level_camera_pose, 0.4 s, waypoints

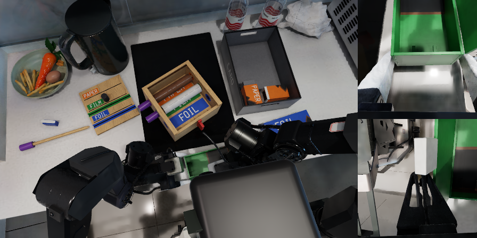R 146 647 27, -30 91 -28, -22 22 95, 0. L 24 728 64, 83 54 17, 21 -1 -98, 68. Camera 743, 0 96 29, 100 0 0
R536662257470591472478522595000 L506682266583554517521499402068

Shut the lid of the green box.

R534665269468594485479509597000 L506682266583553518522500402063
